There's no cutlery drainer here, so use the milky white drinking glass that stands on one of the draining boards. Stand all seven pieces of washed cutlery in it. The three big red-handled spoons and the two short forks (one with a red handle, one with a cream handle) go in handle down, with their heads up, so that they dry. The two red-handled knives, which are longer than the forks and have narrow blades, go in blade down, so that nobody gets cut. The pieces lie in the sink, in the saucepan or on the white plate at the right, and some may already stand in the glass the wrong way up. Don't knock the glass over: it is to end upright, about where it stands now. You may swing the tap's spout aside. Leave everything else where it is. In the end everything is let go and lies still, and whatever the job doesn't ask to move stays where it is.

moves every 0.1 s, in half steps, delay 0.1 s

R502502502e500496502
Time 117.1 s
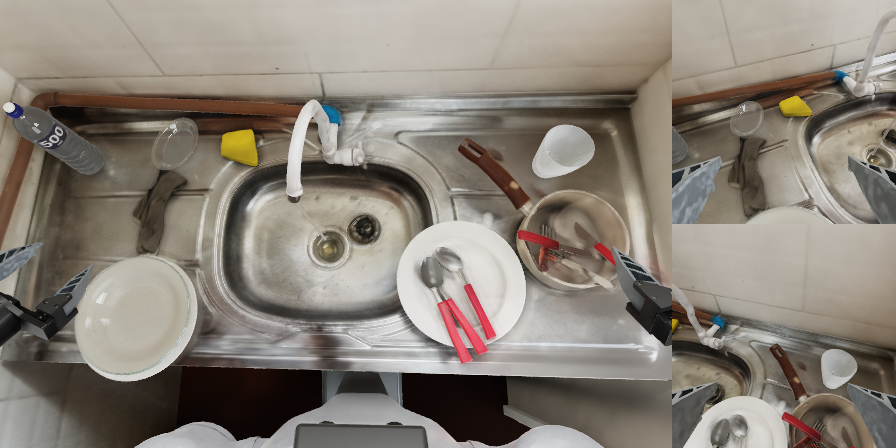C575 R576611276478560577596501527082e583599155 L402640276529558576593501464082e408624157

R507508505494500499500e501484508
R514518512488502498500e501466518
R521528520483502495500e500452528
R527538523479502495500e500440540
R532548527473502494500e500430553
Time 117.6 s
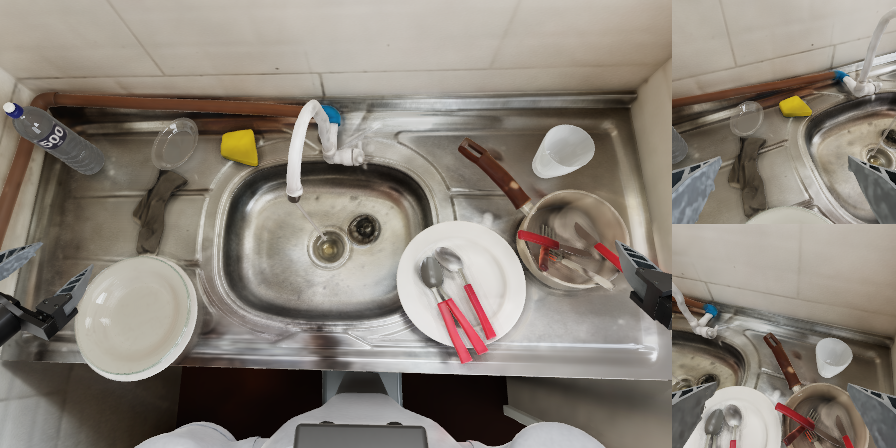C575 R580616280481568571597501526082e583591161 L402640276529558576593501464082e408624157

R538558528469504493500e501424567
R540566529465502490500e499424579
R542574527463502490500e502426591
R545584525461502490500e500430603
R545592519459500489500e500438613
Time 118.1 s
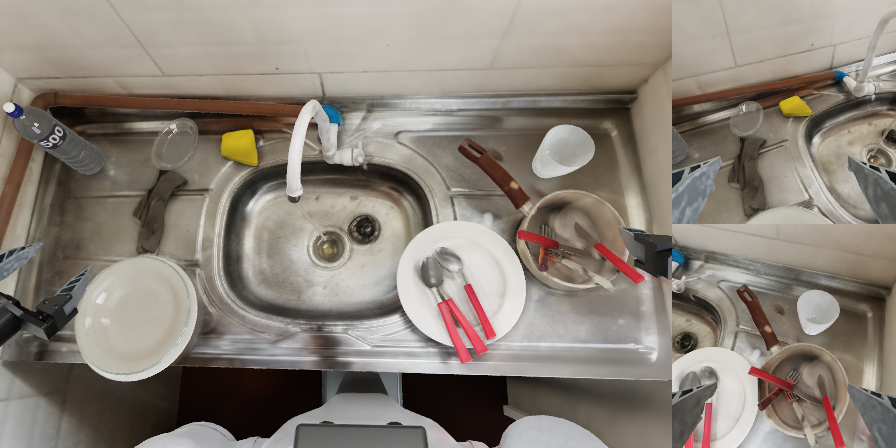C575 R591632287489587548597499523082e582574180 L402640276529558576593501464082e408624157

R546596514457498489500e501448622
R545598507457498489500e500462626
R544598501457498489500e500474628
R541598494457496489500e500488624
R540594488461494490500e501498618
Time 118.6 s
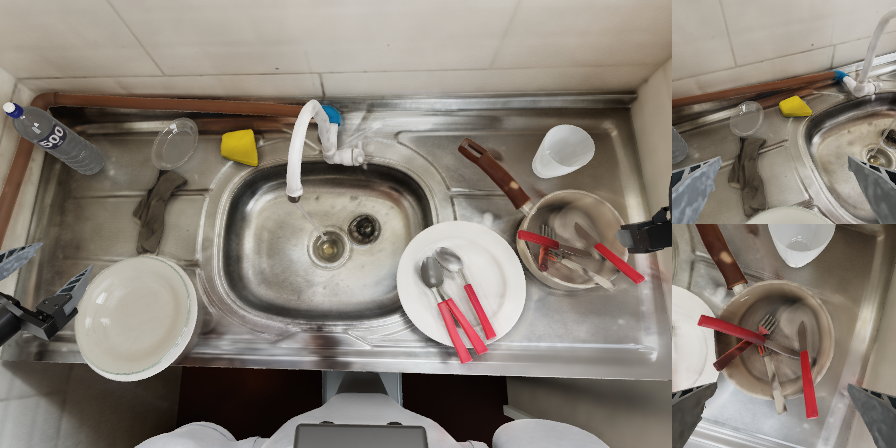C575 R603656288498599513597498526082e582565209 L402640276529558576593501464082e408624157

R535588483465494492500e501508608
R534578479467496493500e501514595
R530566478471496493500e501518581
R521554481476496496500e500518565
R514540486482498497500e500516549
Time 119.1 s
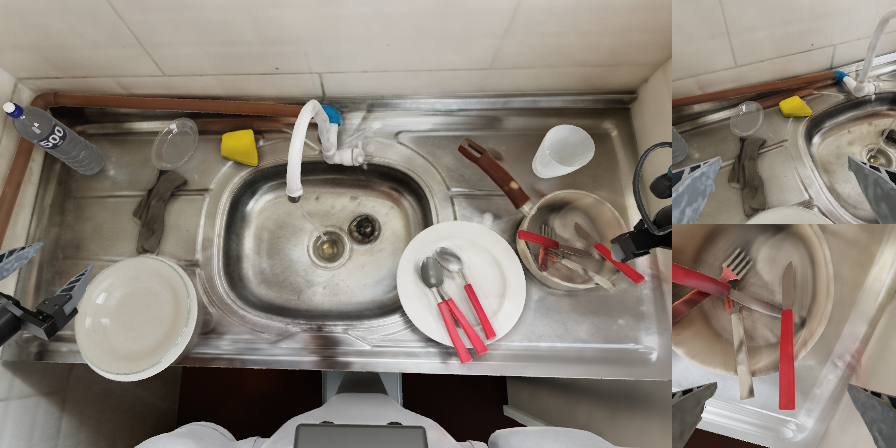C575 R611673284505599487595499531082e582567230 L402640276529558576593501464082e408624157

R509524491490498498500e500510528
R503510496e500504510
hold
hold
hold
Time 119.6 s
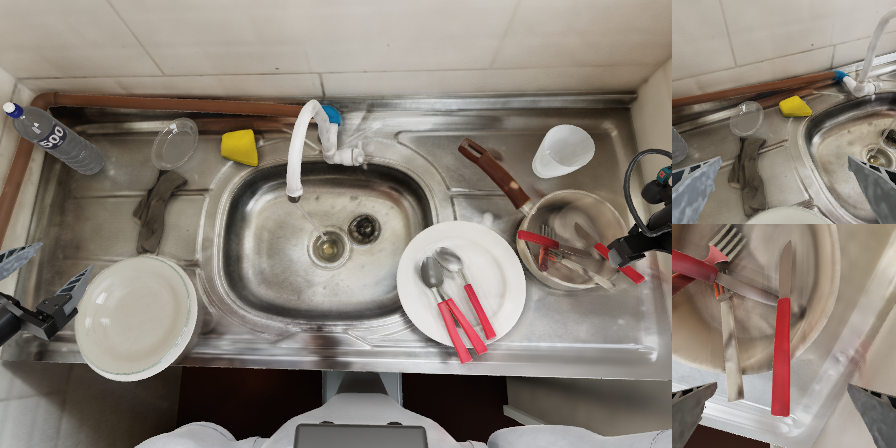C575 R612676283505598483595500532082e582569235 L402640276529558576593501464082e408624157

hold
R502512488e502502502
R506534473500502500500e504502501
R507538469e504502503
R501522480e502502502
R499506494
hold
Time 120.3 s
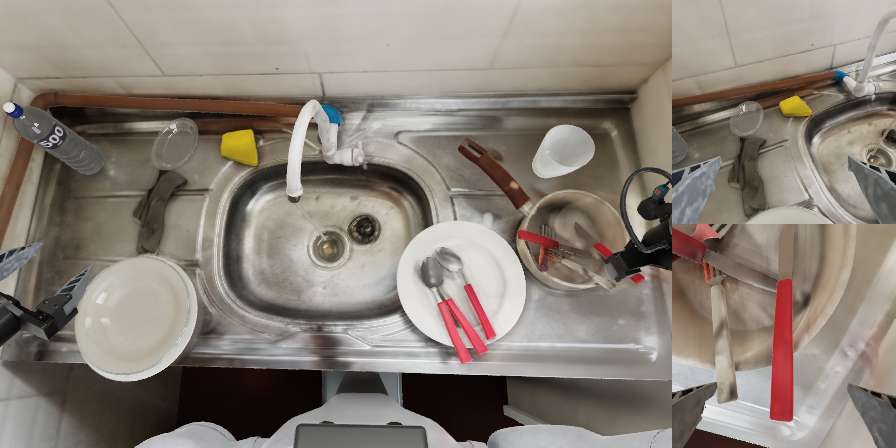C575 R613682279505598483595500531082e583569236 L402640276529558576593501464082e408624157

hold
hold
R500500500500502500460
R500500500500502500460
R502500500500500500460
R502500500500500500478
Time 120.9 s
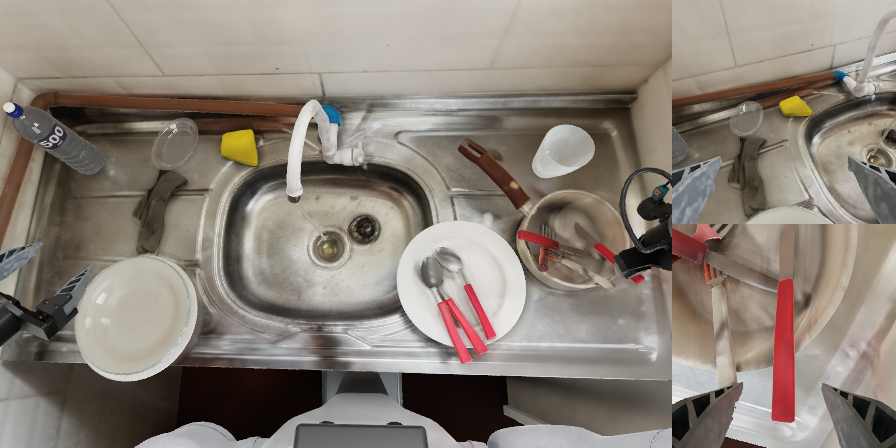C575 R613682279505598483595500530037e583569236 L402640276529558576593501464082e408624157

R500500500500500500491
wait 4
R500504500
R500508498
R500510498
R500510500
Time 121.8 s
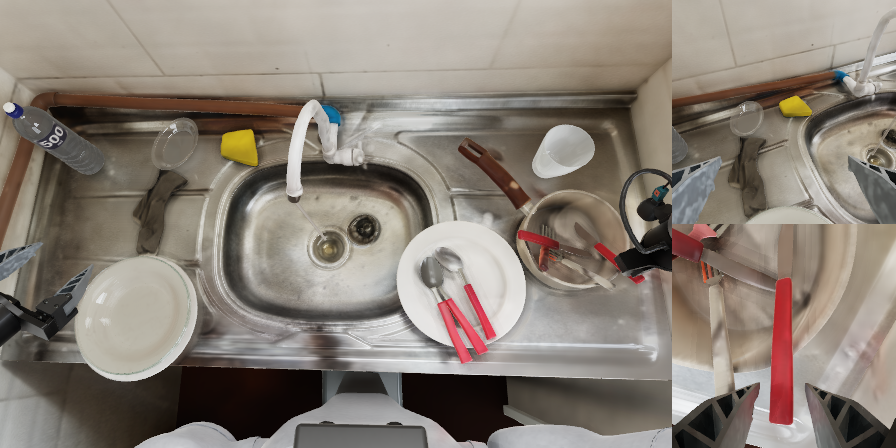C575 R613683278505598483595500530028e583569236 L402640276529558576593501464082e408624157

R500508500e490500513
R500508500e488500514
R503508496
R501508496
R500508498
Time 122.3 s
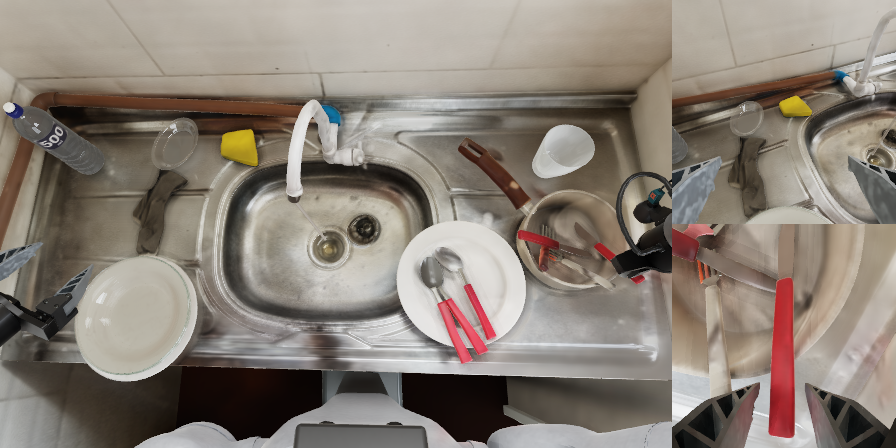C575 R613685278505598483595500530028e582570238 L402640276529558576593501464082e408624157

R500510498
R500506500
hold
hold
hold
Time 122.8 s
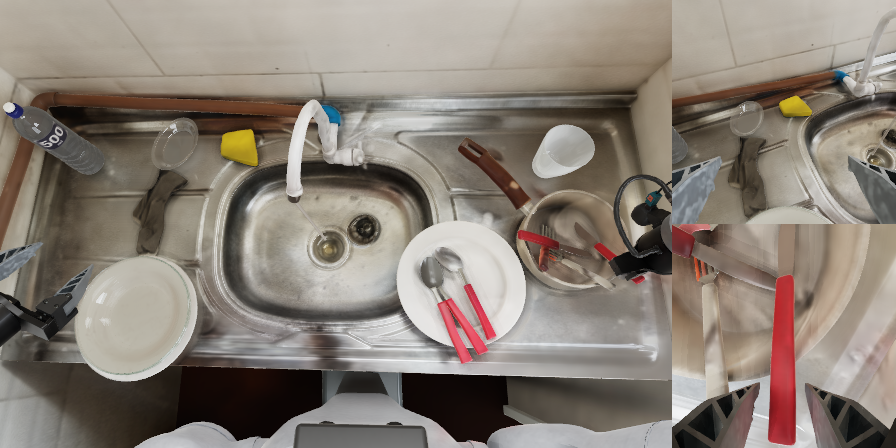C575 R613686278505598483595500530028e583570238 L402640276529558576593501464082e408624157

hold
R500500500500500500472
R500500500500500500472
R500500500500500500486
R500500500500500500488
R500500500500500500488
R500500500500500500488
R500488502
R500476502
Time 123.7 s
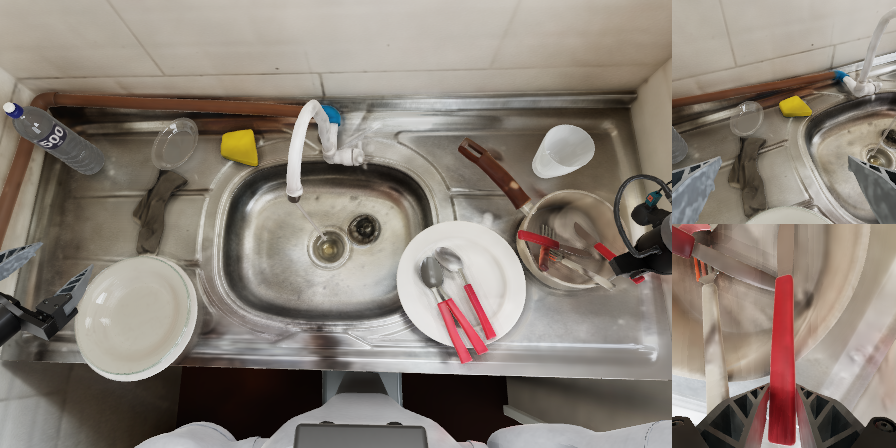C575 R613686278504598483595501530014e582570238 L402640276529558576593501464082e408624157

R503470505
R504470503
R504468503
R504468503
R504480503
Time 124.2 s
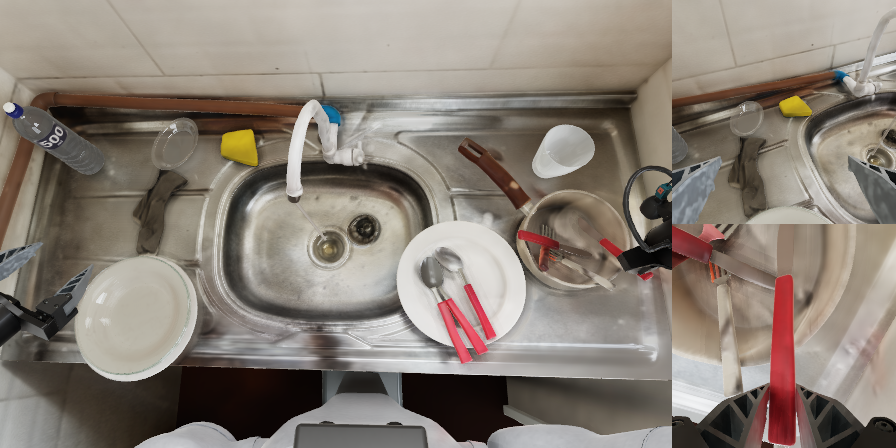C575 R612679279504598483595501530014e580568236 L402640276529558576593501464082e408624157

R502492500e488496502
hold
hold
hold
hold
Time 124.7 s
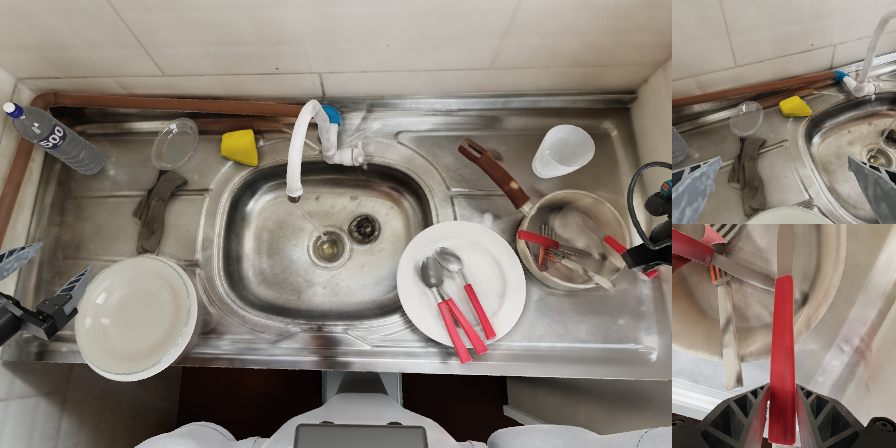C575 R613678279505598483595500530014e577566235 L402640276529558576593501464082e408624157

R500494502502496498490e495496495
R496480514507480495490e485488481
R490458527512458488490e473476463
R478436537515440482490e460470445
R471422540518428479490e448466431
R464414537516422474490e442470420
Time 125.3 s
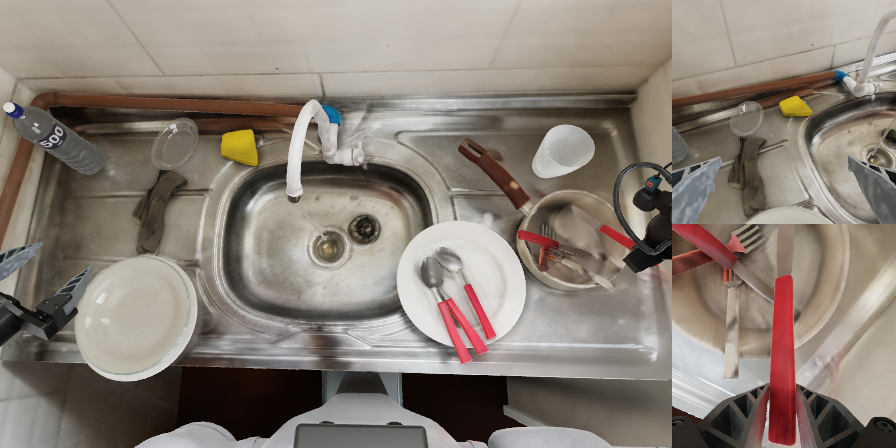C575 R610669284518598495579489561014e572563228 L402640276529558576593501464082e408624157

R461410526513422470490e439476413
R461414516509424469490e439484411
R465424504503432468490e445492416
R470438495500444472490e451498427
R477454490498458477490e461502443
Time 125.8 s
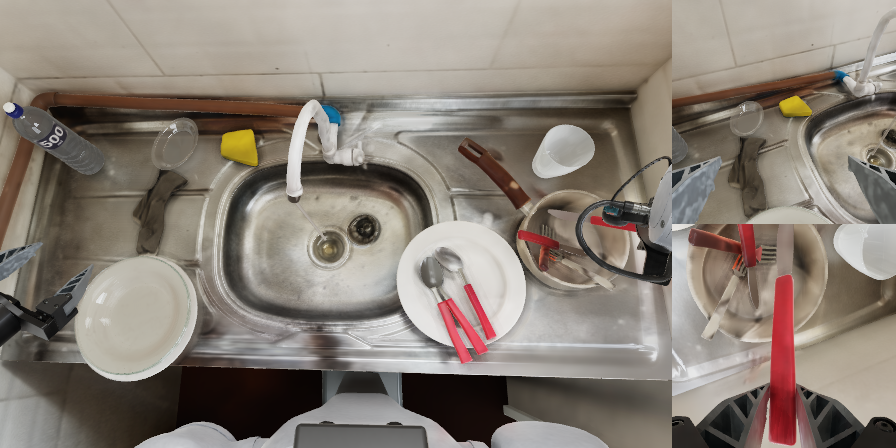C575 R600648288538590522513472595014e558558208 L402640276529558576593501464082e408624157

R489470492499476484490e475502464
R494486497501492494490e490502484
R498496502
hold
hold
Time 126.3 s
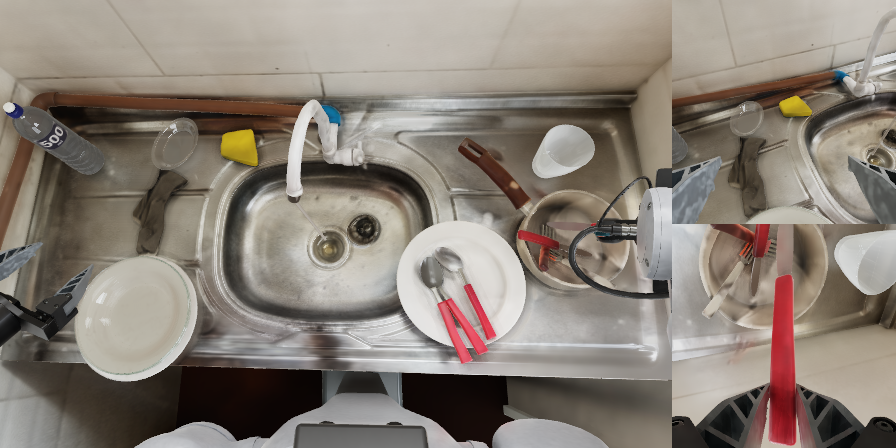C575 R599645287542587525502471596014e553558204 L402640276529558576593501464082e408624157

hold
R508496513499496492490e494498511
R528484543500486476490e484496538
R545474584499472457490e471494570
R541470622497460445490e462498599
R517480649491448442490e455508616
R485498660488440445490e452520620
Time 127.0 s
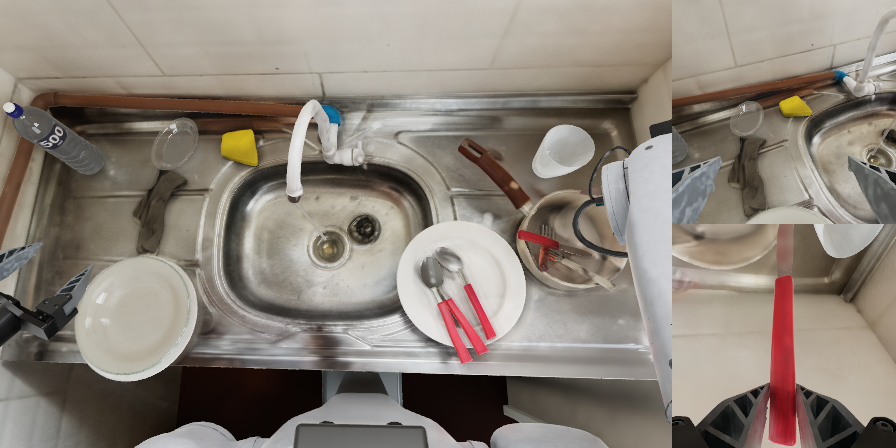C575 R607637311562567541464479591014e547558219 L402640276529558576593501464082e408624157

R458518649485440453490e456528608
R448532619485450465490e464530587
R458530574489466480490e477522555
R481516527495486493490e490510523
R495504505
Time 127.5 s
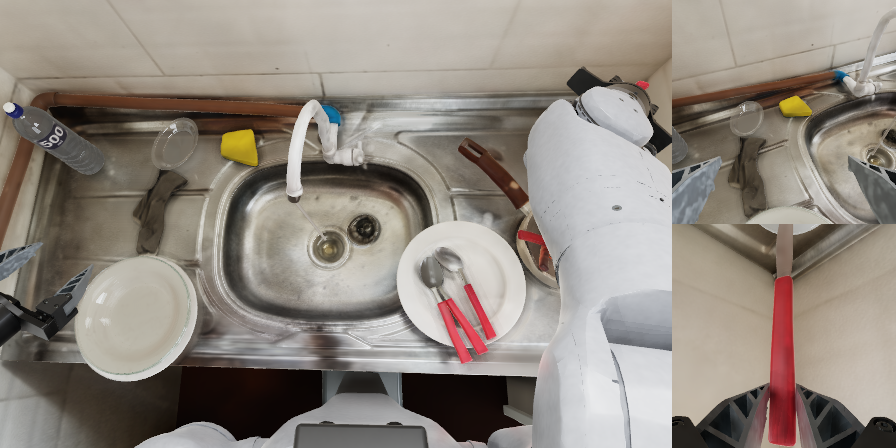C575 R598642337560555558430500571014e540563238 L402640276529558576593501464082e408624157

hold
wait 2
R501516504e504504513
R504556511e516514539
R506602511e534526566
R505632505e544536580
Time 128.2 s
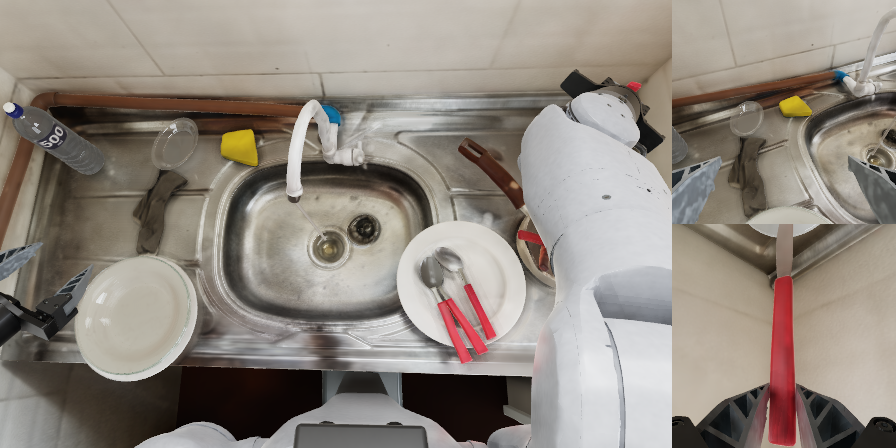C575 R599650339560553560430499571014e542566243 L402640276529558576593501464082e408624157

R505628495e541540573
R504592490e528530551
R501544492e515514523
R498514498
hold
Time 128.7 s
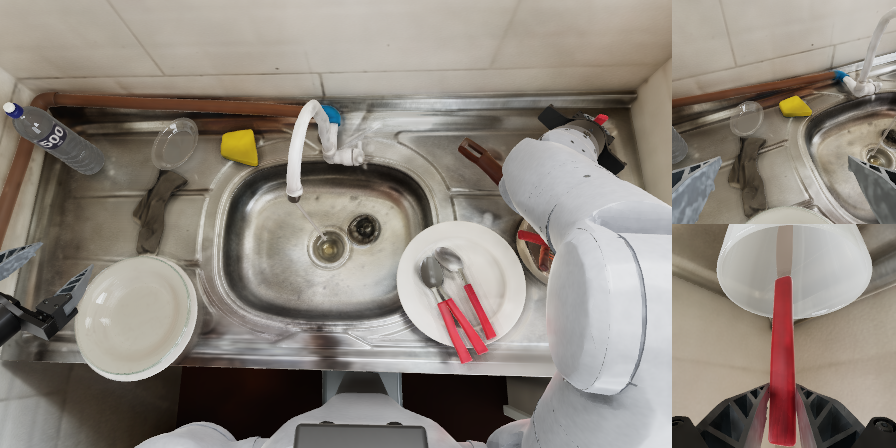C575 R600668338560555558430500572014e548571254 L402640276529558576593501464082e408624157

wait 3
R498500500500500500515
R498498498500500500515
R493490491500500500511
R488482486
R484478485
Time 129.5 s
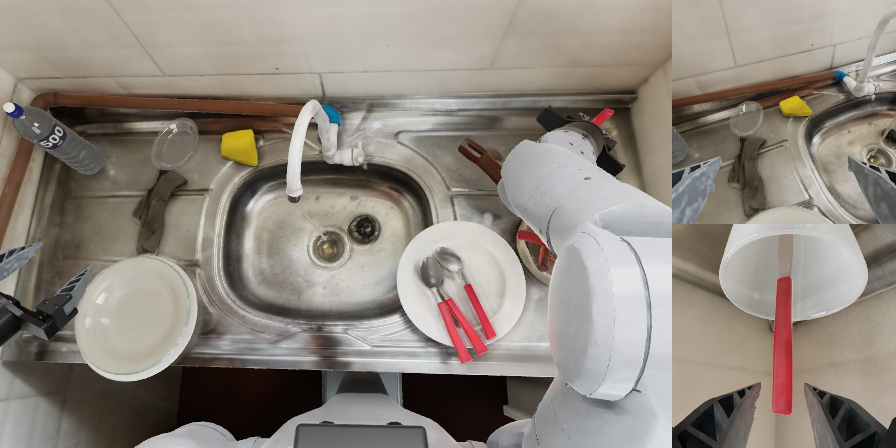C575 R599667337559555559430500571027e548570253 L402640276529558576593501464082e408624157

R484480487
R487476490
R491472492
R493470493
R493472495
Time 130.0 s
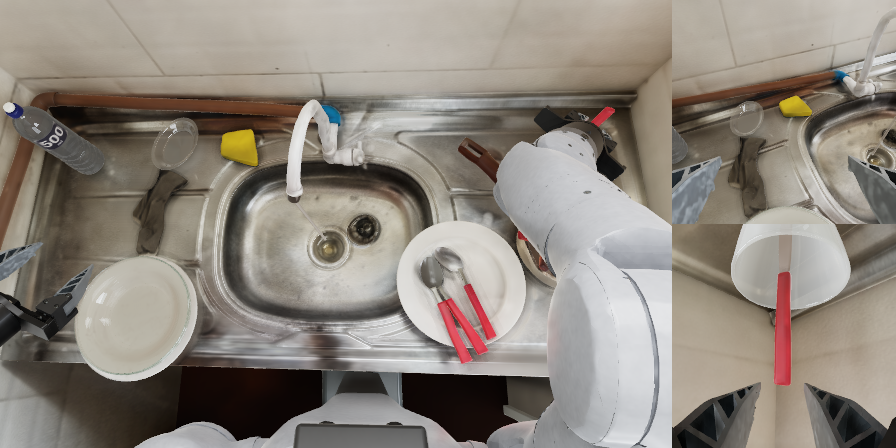C575 R596661334559555559430500571027e546567248 L402640276529558576593501464082e408624157

R496484497
R500492500
R500498498
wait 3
R510504489497506504500e504500501
R530520466494522515500e521498497
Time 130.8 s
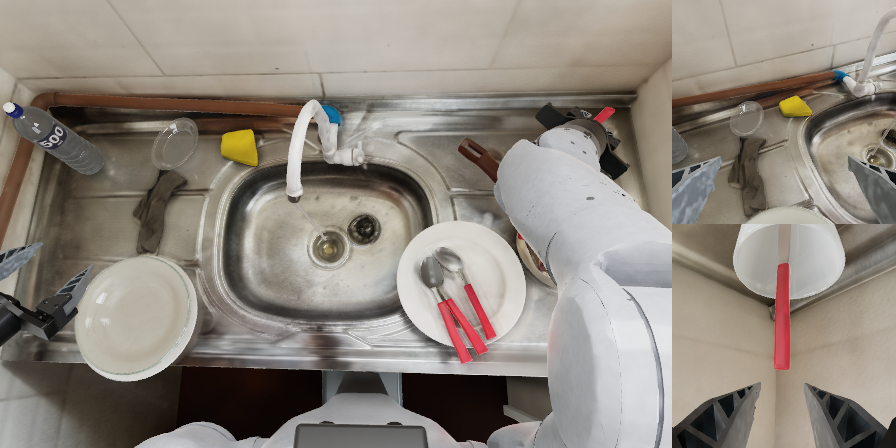C575 R596660333559556557431500572027e547566245 L402640276529558576593501464082e408624157

R553538436489540531500e545496495
R555556408484554548500e566494490
R538568391480562564500e583496485
R508574390478562575500e594502481
R474568399478556584500e601508478
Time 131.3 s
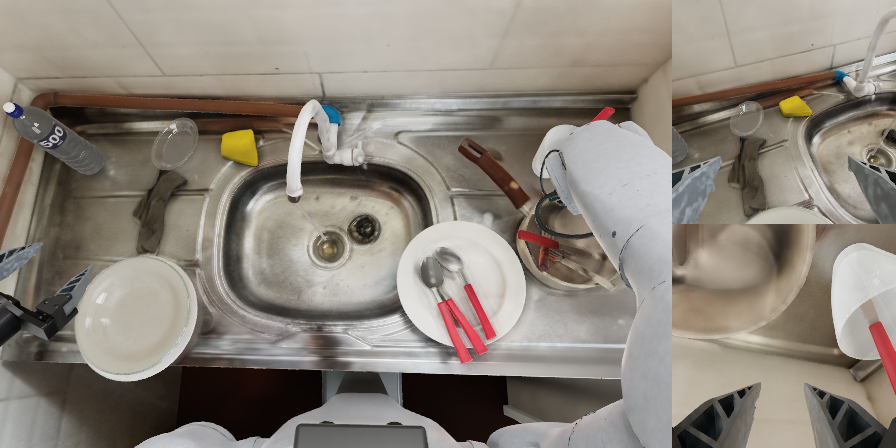C575 R604675309542589518475493596027e561566243 L402640276529558576593501464082e408624157

R447552416482548588500e601514476
R433530441488540587500e596520473
R433510463495532580500e585524475
R443496479499522567500e571524477
R461490490502514549500e553522482
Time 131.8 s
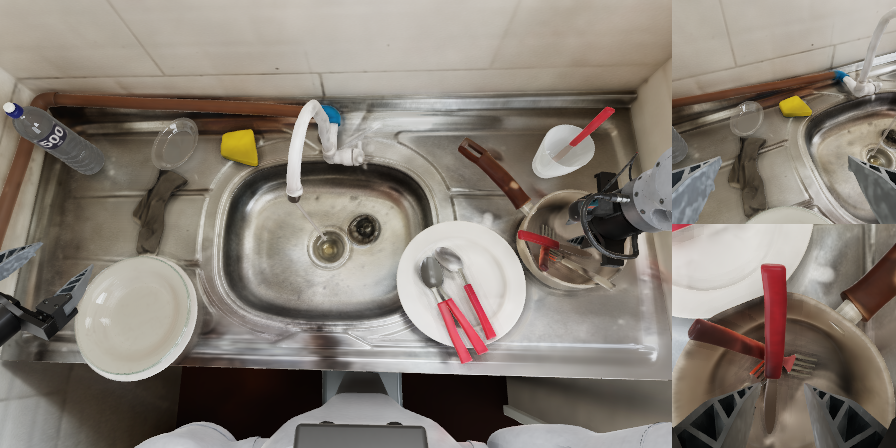C575 R586682294473596503510500599027e581569237 L402640276529558576593501464082e408624157

R480492499503510531500e534514487
R494496501502504512500e515508494
hold
hold
hold
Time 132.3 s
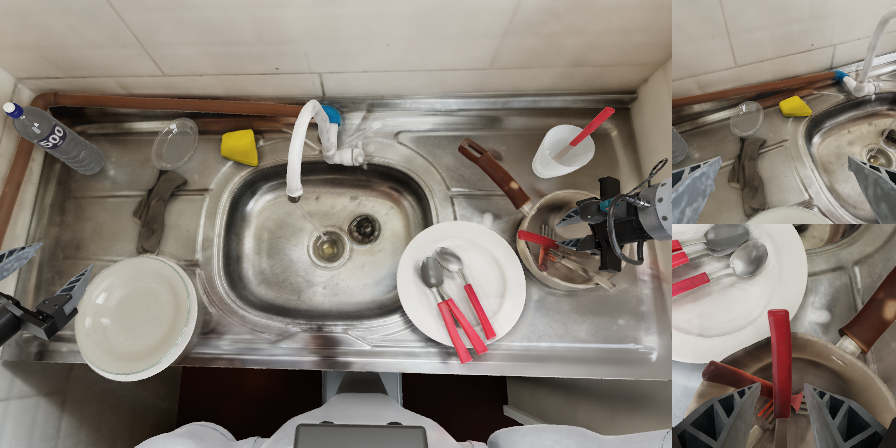C575 R584681293460592506514500599027e587572237 L402640276529558576593501464082e408624157

hold
R492524501e502508514
R471568503500494500500e504522541
R462578498498492502500e504528549
R477546492496496501500e503518529
R492514497
hold
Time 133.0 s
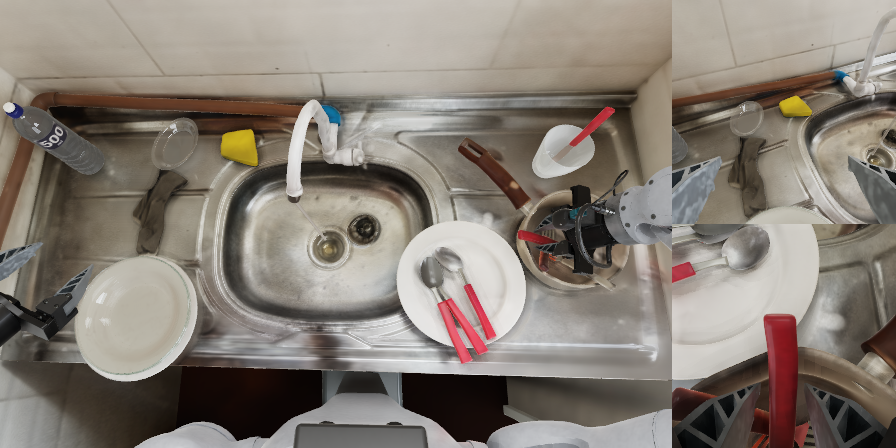C575 R579692294460592504511500599027e588575242 L402640276529558576593501464082e408624157

hold
hold
hold
R500500500500500500474
R500500500500500500474
R500500500500500500483
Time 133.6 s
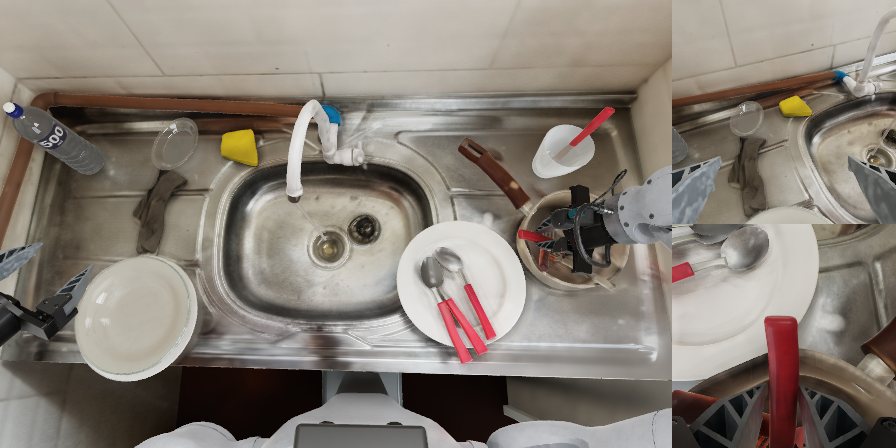C575 R579692294460592504511500599018e588575242 L402640276529558576593501464082e408624157

R500500500500500500484
R500500500500500500484
R502488500
R504476499
R508470499
R510470502
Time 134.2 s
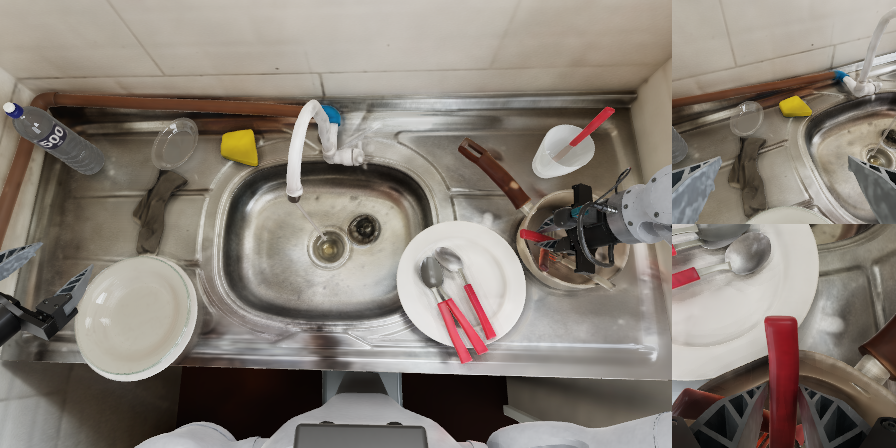C575 R579688293460592504510500599018e588574241 L402640276529558576593501464082e408624157

R510470502
R508470501
R506482501
R504492503
hold
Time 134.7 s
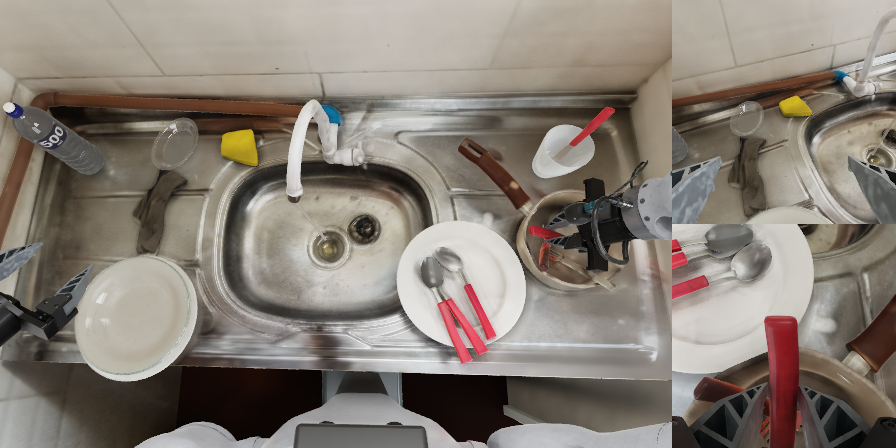C575 R580684294460592504511500599018e585571236 L402640276529558576593501464082e408624157

hold
R498480510506506499490e488488488
R495434534521522495490e452458458
R499380555538542490490e413434421
R515346555551556488490e388430391
R532348538551554488490e390448387
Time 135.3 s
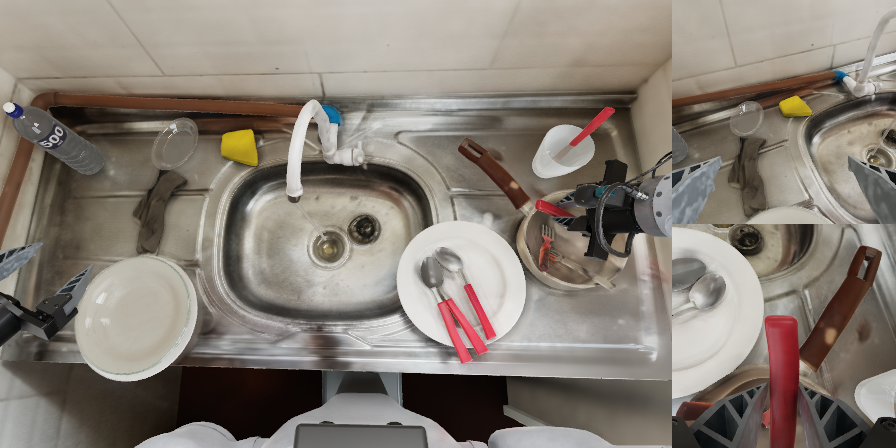C575 R580663304469588537538476589018e575564227 L402640276529558576593501464082e408624157

R532392515534538491490e422474417
R516450503515516496490e466492462
R504488499
hold
hold
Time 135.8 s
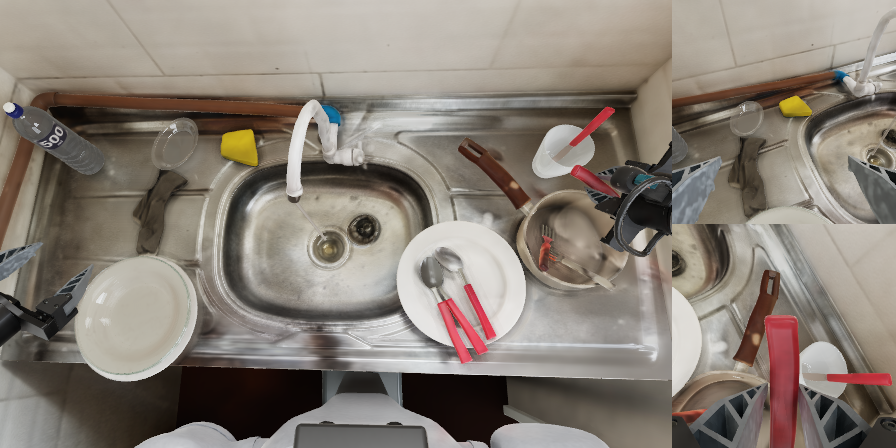C575 R584650306479582553550462578018e564558214 L402640276529558576593501464082e408624157

hold
R499498508504502503490e504500501
R489494531513506510490e520504501
R479490555525510522490e544510501
R472484574533516534490e566516503
R476478585540524543490e582524505
R488470587541532549490e592534507
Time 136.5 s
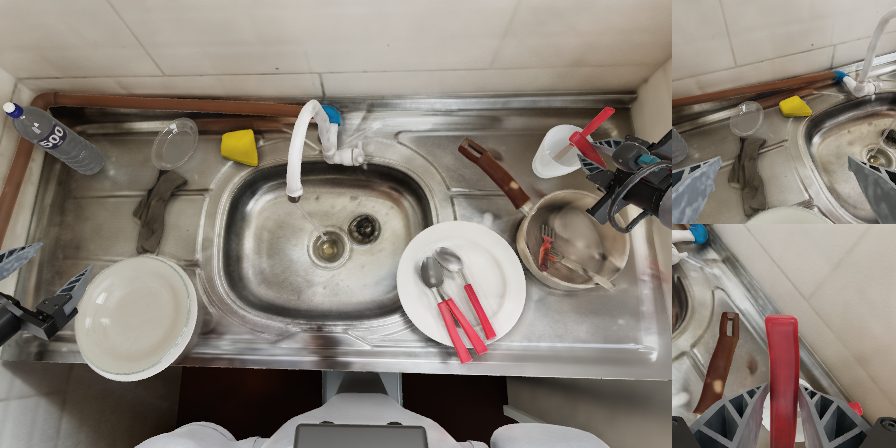C575 R581644322473560576569457558018e575562214 L402640276529558576593501464082e408624157

R506472578536538552490e596542505
R522476566532542554490e592550507
R536488552526546553490e586554506
R543502537518544550490e576556506
R539512522513536543490e564552504
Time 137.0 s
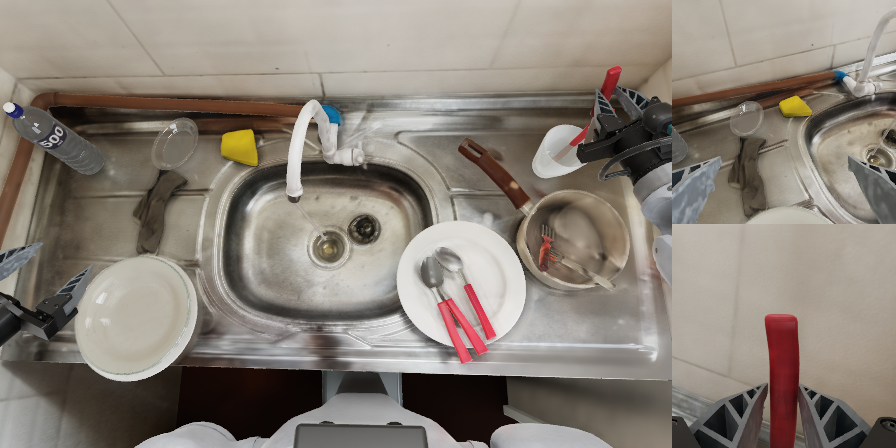C575 R590638338491526596598485513018e594572215 L402640276529558576593501464082e408624157

R531516511507528532490e546542503
R515514505503518521490e528526502
R502506502501506508490e512512502
R496502501
hold
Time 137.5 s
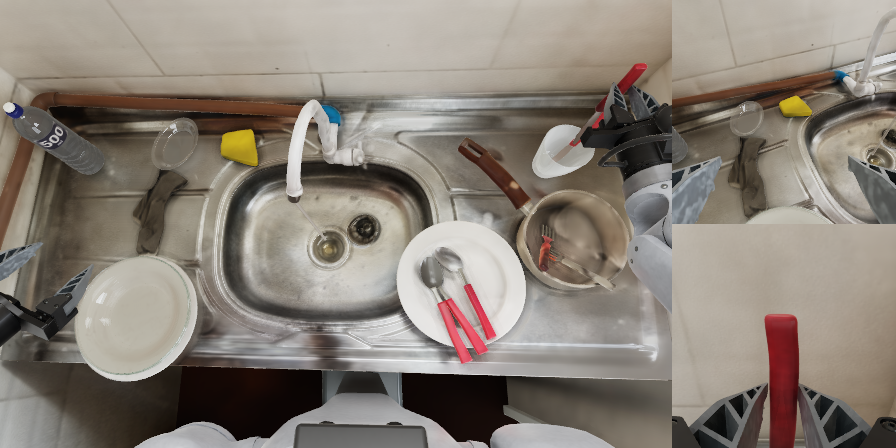C575 R594641340502522597600500498018e603580217 L402640276529558576593501464082e408624157

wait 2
R495518505e510512512
R494558513498496500490e531538535
R493604517e550568555
R500630512e558592558
R504626501497502506490e552594545
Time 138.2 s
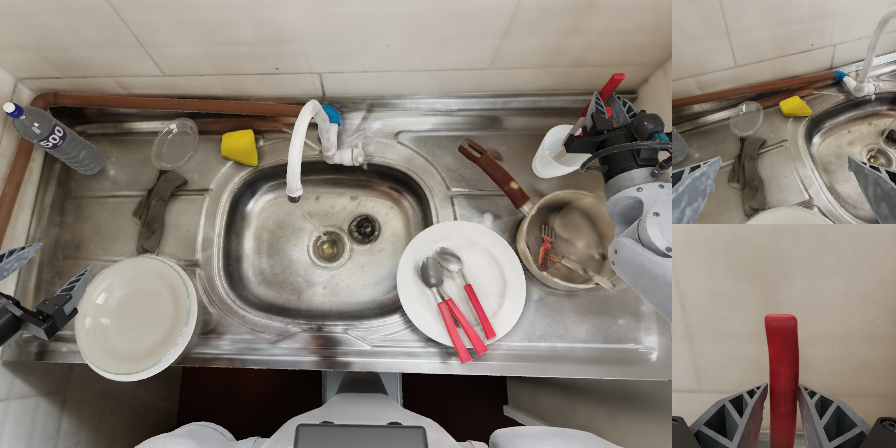C575 R593656343500522598600498501018e609588223 L402640276529558576593501464082e408624157

R509590493499504506490e532568525
R505542495e515532510
R502512498
hold
hold
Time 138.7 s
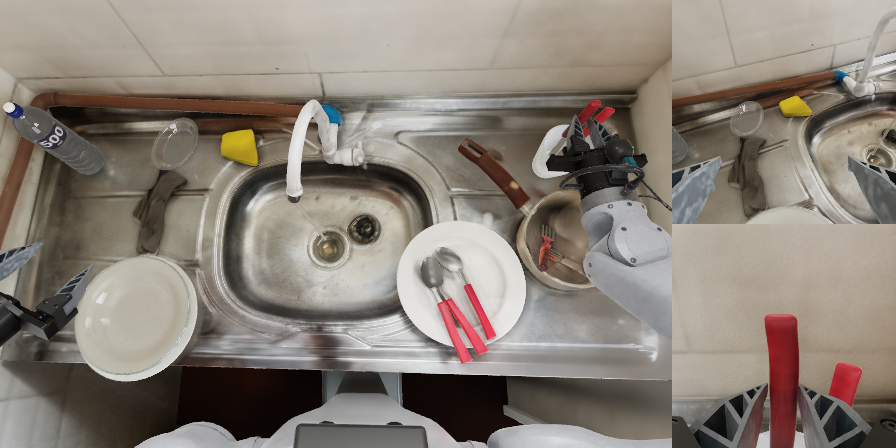C575 R594668342501522597600500499018e614598227 L402640276529558576593501464082e408624157

hold
R500500500500500500514
R500500498500500500511
R499496492500500500508
R499494484
R499492484
R500492486
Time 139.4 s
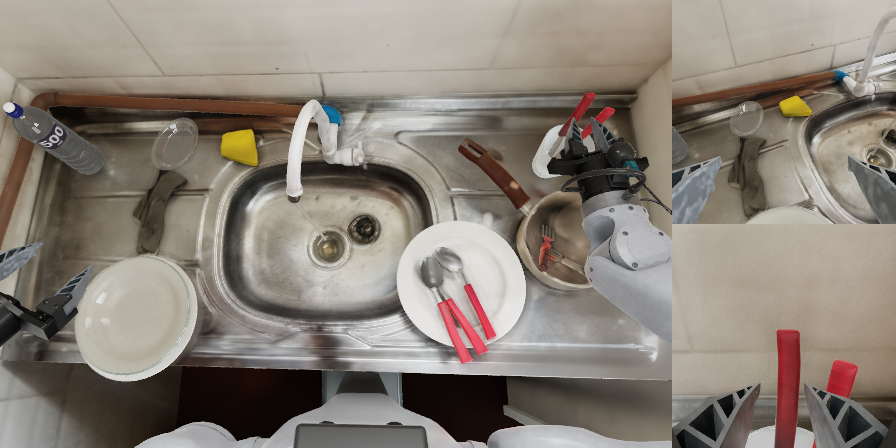C575 R594667339501522597600500499028e614597226 L402640276529558576593501464082e408624157

R500492486
R500494488
R500494490
R500486490
R500476488
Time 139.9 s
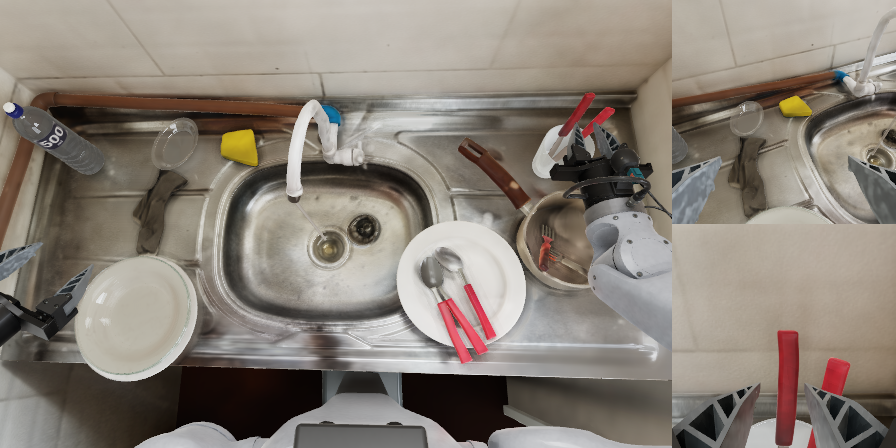C575 R594665337501522597600501499028e613594224 L402640276529558576593501464082e408624157

R500472486
R500478490
R501488496
hold
hold
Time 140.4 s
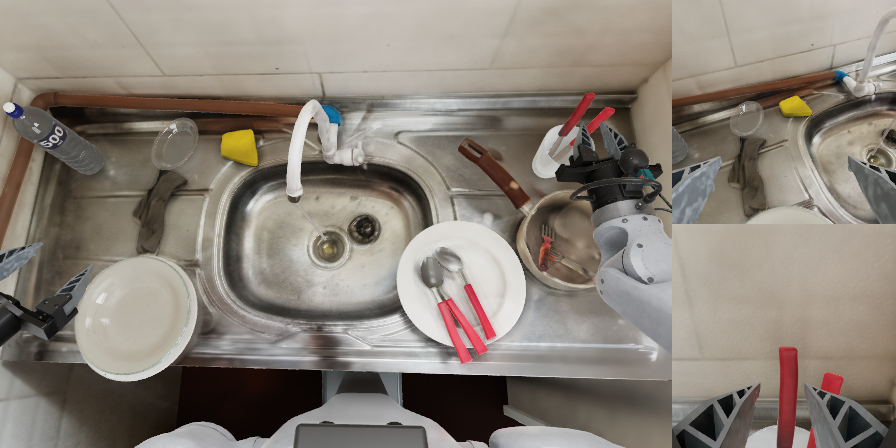C575 R594661335501522598600500499028e611590221 L402640276529558576593501464082e408624157

hold
R490496500501494496500e498496502
R460482508504478488500e494492501
R423468510507458479500e489486502
R394460505507442469500e485480504
R378470489504432460500e481474503
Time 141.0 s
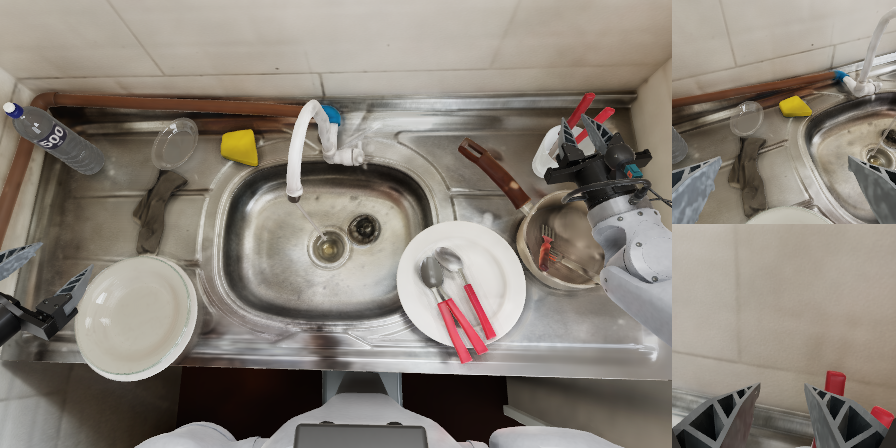C575 R578656335476521595595486528028e609587222 L402640276529558576593501464082e408624157

R377482470503426454500e479472505
R394506453500426447500e477472504
R420524441495432444500e477474504
R451538437490440446500e477476502
R477536444491450452500e479478503
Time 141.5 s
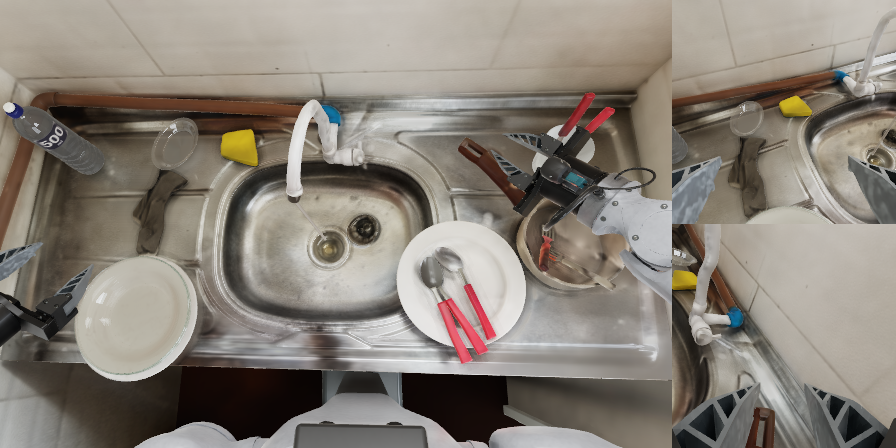C575 R553660322436546562543454578028e604581222 L402640276529558576593501464082e408624157

R496530459494464463500e483484503
R504518476496480477500e489490502
R503506492497494491500e496496501
hold
hold
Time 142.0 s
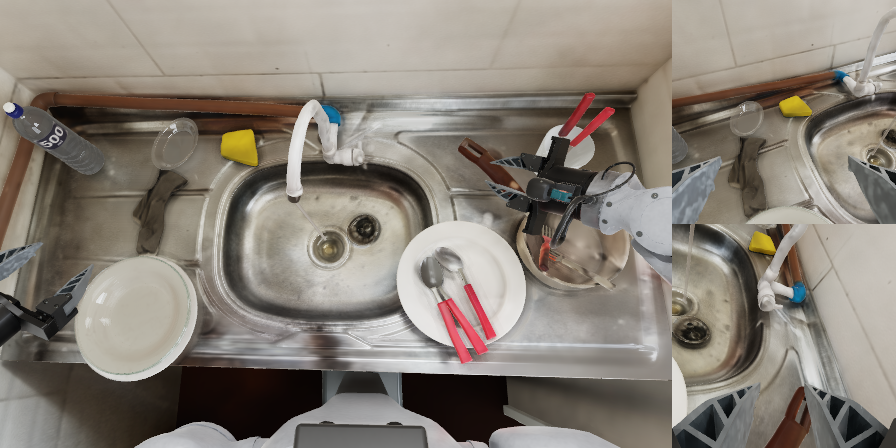C575 R553664315437560549521452585028e601578223 L402640276529558576593501464082e408624157

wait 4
R493504495501494496500e497498504
R477518478498478488500e487492516
R459538451492458474500e474484534
R451556427486440463500e460480550
R450572405481424454500e449480567
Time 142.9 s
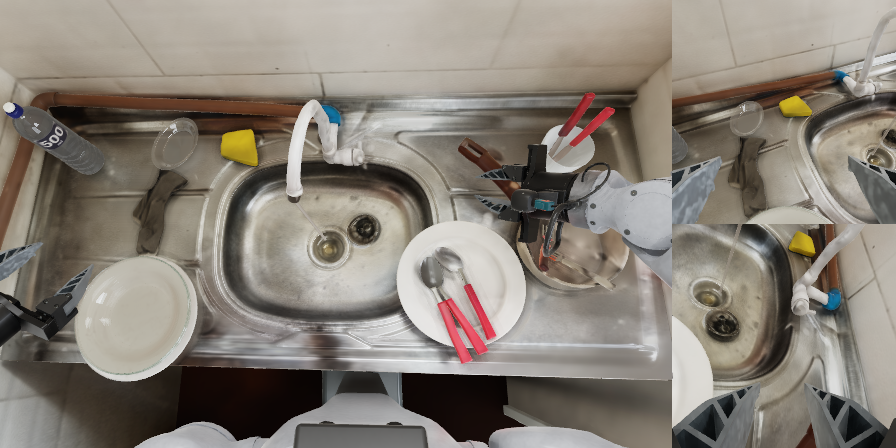C575 R546671306437572528488455589028e596577230 L402640276529558576593501464082e408624157

R465584389478410448500e438484581
R485588380472400445500e429492592
R508582388471394443500e422504597
R525570405472392445500e420516597
R531558430475394451500e421526591
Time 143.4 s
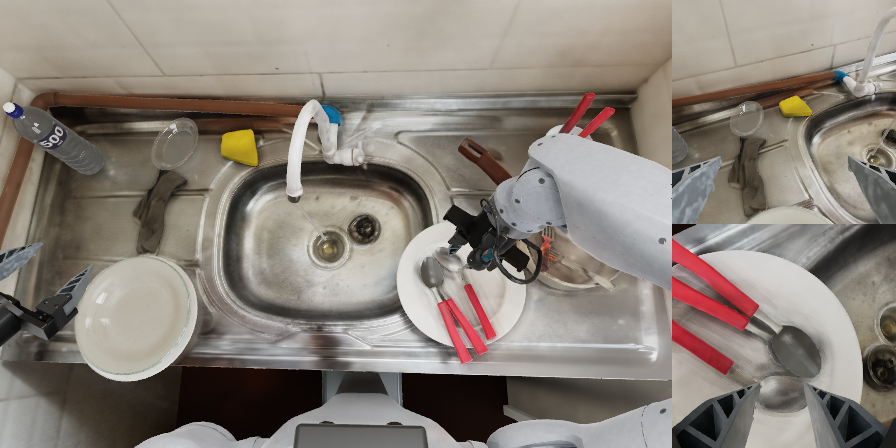C575 R545690278486594468409500541028e580576249 L402640276529558576593501464082e408624157

R527546458479400456500e424536583
R517536480483410465500e430540570
R505528497488424474500e440538555
R497522504491442482500e455532541
R491514503495466491500e472522524
